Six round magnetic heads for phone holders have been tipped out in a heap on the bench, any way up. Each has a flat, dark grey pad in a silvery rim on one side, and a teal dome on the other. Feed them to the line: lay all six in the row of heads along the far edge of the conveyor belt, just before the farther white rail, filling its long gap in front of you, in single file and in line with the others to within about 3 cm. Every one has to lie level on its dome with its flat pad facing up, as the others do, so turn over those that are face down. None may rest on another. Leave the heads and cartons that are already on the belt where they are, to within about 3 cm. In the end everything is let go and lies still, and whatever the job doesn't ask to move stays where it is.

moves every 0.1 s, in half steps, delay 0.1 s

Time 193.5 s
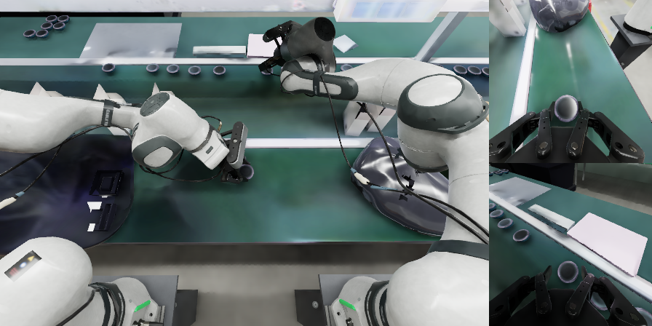C563 R523668446462577551580500560070e594590310 L504666321555583496488503401053e370566283

R507496330490446499500e638432457 L487490645505440518490
R512494319491450497500 L491502684505430515490
R516488317493456499500 L500508701502424513490
R525484320493468499500 L504512708496424507490
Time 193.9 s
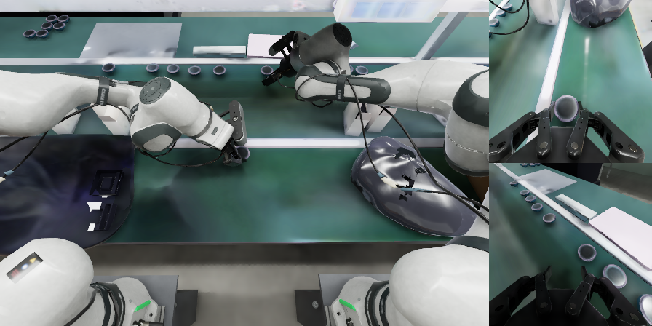C563 R525668425452579538565502576070e612583305 L500663339548587512518503402053e375559285

R534480325496476499500 L503514709492424503490
R542476333497486497500 L497518709494430497490
R551474339498494496500 L488526707494436494490
R558472343498500493500 L484534703497444492490
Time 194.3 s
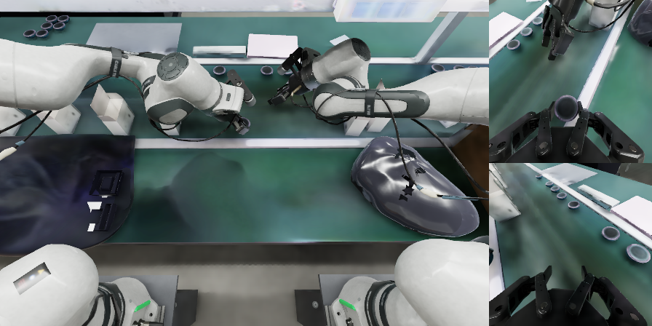C563 R529668400447580529556507582070e628574295 L500662369541587527552502415053e386558293

R564474348498504490500 L484540700498450487490
R567470351497502483500 L485550696500452486490
R568466355495500479500 L488556696501450484490
R570462360495496470500e507364408 L491560690502448486490
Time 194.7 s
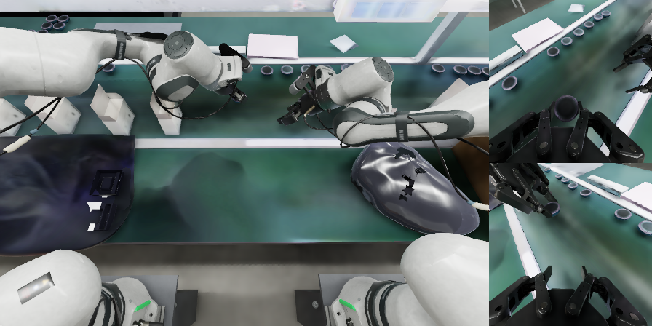C563 R537667376449582526557510581070e637562283 L496659398536584540572502431053e394563299

R570456362495494468500 L494562687504446487490
R571450364493490461500 L496562673504448493490
R574452364492486456500 L494564660504448496490
R572454378492486456500 L491568640503452500490
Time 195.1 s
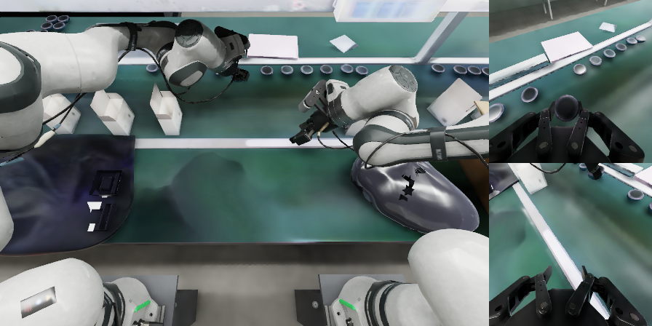C563 R546664354458589520556508583070e640547269 L496658423531579552587499451053e405573305

R566458389492486456500 L485572623501456501490
R557462414493486463500 L480576600499462504490
R549466434496484469500 L474582583499466504490
R537470464499486477500 L472586559496474504490
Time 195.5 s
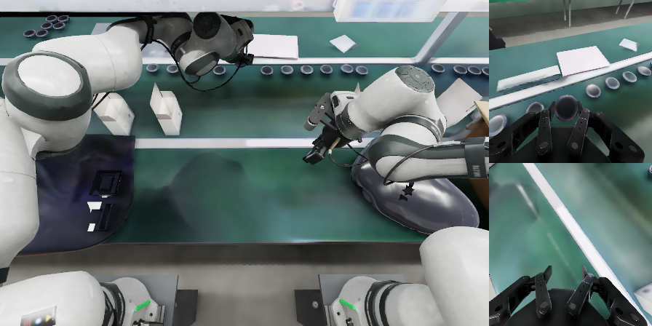C563 R554660334474596511553505584070e637533256 L497657440522576561595498468053e419580308

R529472486502488483500 L469588542494478506490
R517474508505490489500 L469588523492484506490
R510474521507490493500 L468586511490488507490
R505474530507492496500 L469586501490492507490
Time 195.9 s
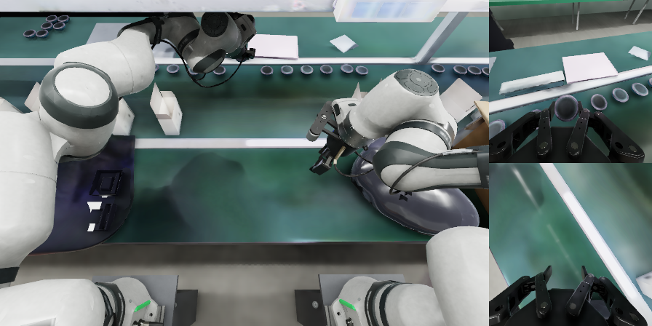C563 R558659327481598508552503586070e634528251 L497657447518575564597498475053e426585309

R505474532508492497500 L470584497490492507490
R505472535507492498500 L472586492490494507490
R504472537507492498500 L472586492490494507490
R504476534507494498500 L477576492492494506490
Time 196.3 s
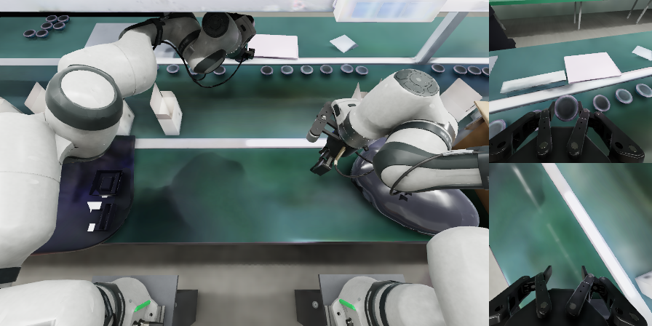C563 R558659327481598508550502586070e634527250 L496659448516576564597499477053e428587309

R505484527506496497500 L484554496493496504490
R502492516 L490528502
R502498507 L494504503
L499492504
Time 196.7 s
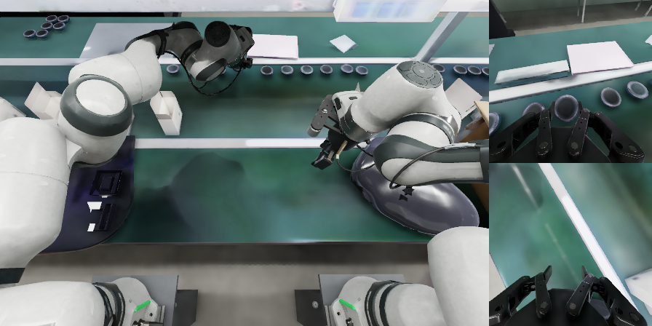C563 R558656330482598511548499587070e633527250 L494668447513578561598500480053e429591308

L499490501
L501494499
L501496496
L503498494
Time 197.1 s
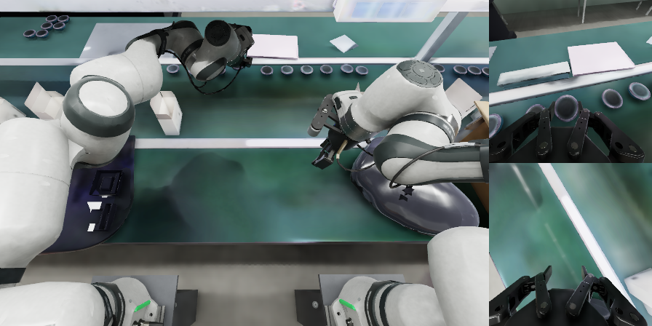C563 R559656331482598511548499588070e633527250 L493668448512578562598501480053e430592308

L503498494
L501498496
L501498496
L501500496
L500500494
L500500494
L498500496
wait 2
